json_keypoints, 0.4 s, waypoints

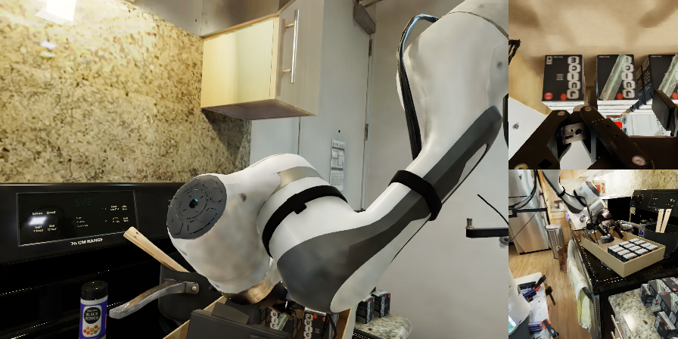R 540 21 79, 7 -79 -61, 100 8 1, 57. Camera 330 532 325, 46 -89 0, -89 -46 5
{"arm": {"points": [532.6, 115.3, 152.4, 502.1, 17.6, 78.9, 578.8, 23.4, 79.5]}}

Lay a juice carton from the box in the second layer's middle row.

{"arm": {"points": [533.3, 100.6, 121.8, 502.6, 3.0, 48.2, 579.1, 8.8, 48.6]}}
